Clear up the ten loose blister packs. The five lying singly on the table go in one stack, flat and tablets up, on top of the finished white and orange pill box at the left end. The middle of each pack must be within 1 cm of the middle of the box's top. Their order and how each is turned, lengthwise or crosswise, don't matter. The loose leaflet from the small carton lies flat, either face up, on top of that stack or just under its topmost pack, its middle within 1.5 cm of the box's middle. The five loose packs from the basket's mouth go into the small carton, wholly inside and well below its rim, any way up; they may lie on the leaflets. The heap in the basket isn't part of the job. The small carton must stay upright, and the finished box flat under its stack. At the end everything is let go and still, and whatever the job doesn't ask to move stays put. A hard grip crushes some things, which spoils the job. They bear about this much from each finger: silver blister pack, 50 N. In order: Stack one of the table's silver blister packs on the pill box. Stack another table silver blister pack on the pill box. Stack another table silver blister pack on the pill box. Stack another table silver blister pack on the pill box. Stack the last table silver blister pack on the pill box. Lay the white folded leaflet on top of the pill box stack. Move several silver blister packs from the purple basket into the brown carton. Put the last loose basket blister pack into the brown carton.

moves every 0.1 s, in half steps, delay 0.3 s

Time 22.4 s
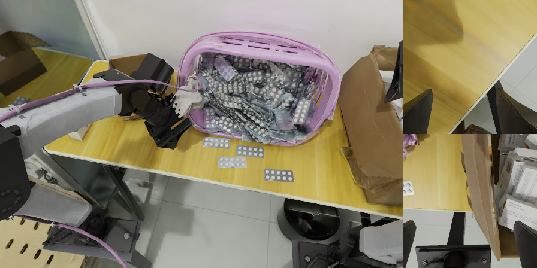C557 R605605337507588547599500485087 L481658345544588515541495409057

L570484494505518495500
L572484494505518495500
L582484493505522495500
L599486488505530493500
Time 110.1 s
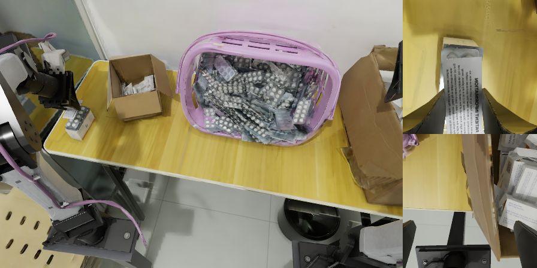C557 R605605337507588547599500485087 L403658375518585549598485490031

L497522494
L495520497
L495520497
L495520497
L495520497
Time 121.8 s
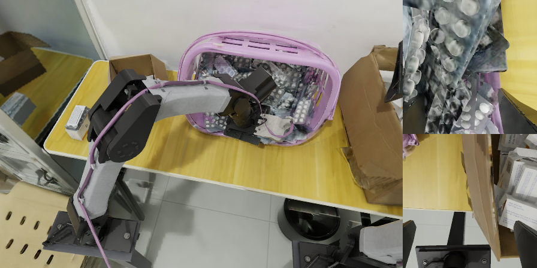C557 R605605337507588547599500485087 L530669364537591521463535414071

L498506498
L499512496496500503500
L499518496494498503500
L501520496494498503500
L502520498494498501500
L502516498492498501500
L500514498492498501500
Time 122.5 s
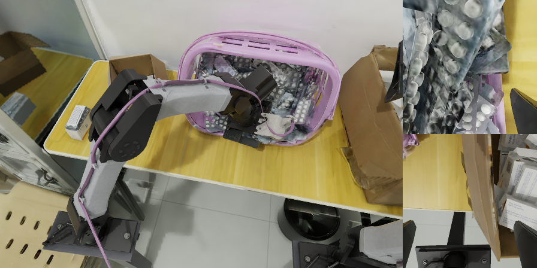C557 R605605337507588547599500485087 L531670364536591520463534414082

L502514498490498502500
L499514496490498504500
L501516496490498502500
L501516496492498501500
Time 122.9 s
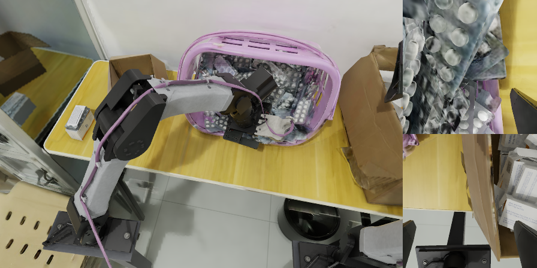C557 R605605337507588547599500485087 L531672364535592516462530412082

L499516496492498501500
L499516494490498504500
L499516494490498504500
L499516496490496502500
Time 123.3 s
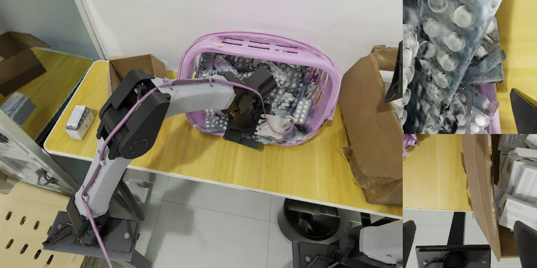C557 R605605337507588547599500485087 L531674364534593513462526411082

L499514494490496502500
L499516494490496502500
L499518494492498503500
L497522492492498503500
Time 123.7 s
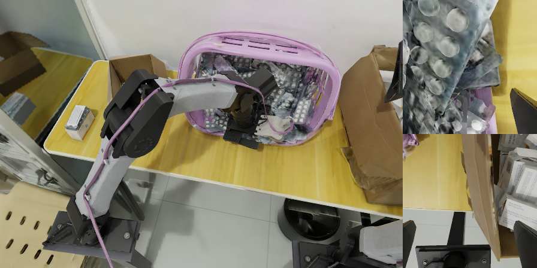C557 R605605337507588547599500485087 L530676364532594509461522410082

L495524493494498503500
L492522491494498503500
L490526489494498503500
L488530490494498503500
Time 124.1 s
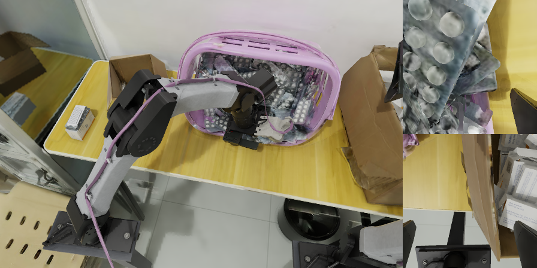C557 R605605337507588547599500485087 L530678363531595506461519410082

L500500500500500500500
hold
hold
hold
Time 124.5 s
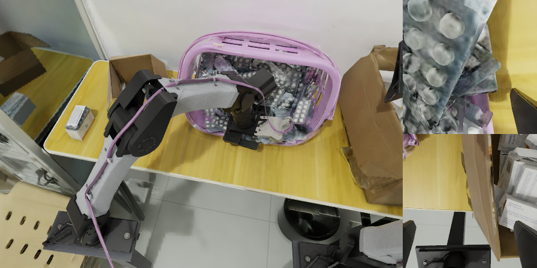C557 R605605337507588547599500485087 L530678363531595506461519410082

L502500498500490500495
L503500495500480502495
L503500495501470504494
L503500495501466506494
L503502493501464506494
L504504487501466506494
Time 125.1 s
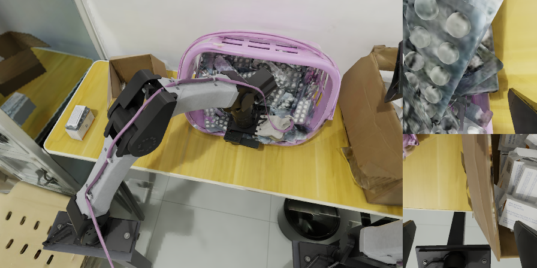C557 R605605337507588547599500485087 L530677364531595507465519408078

L504504487501476506494
L502504489501484504494
L503506493501492504494
L501506494503494504494
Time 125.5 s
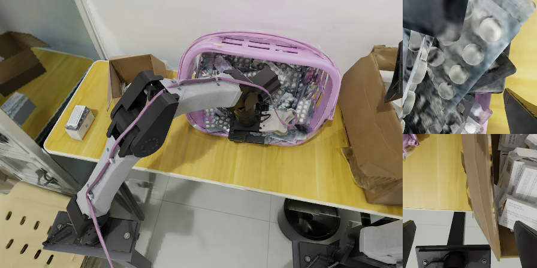C557 R605605337507588547599500485087 L530676363527595512481518403068

L503506493503496504494
L501506494503498504494
L503506493503498504494
L503508491502498502494
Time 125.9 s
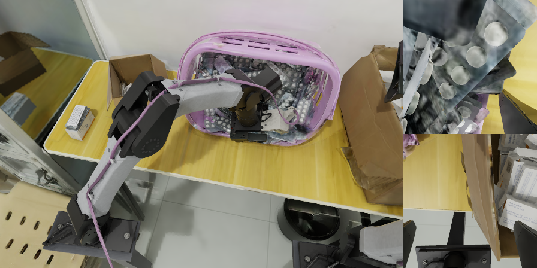C557 R605605337507588547599500485087 L530676364527595513484517403059

L503508491500498502494
L502508489500500502495
L504508489
L504508489
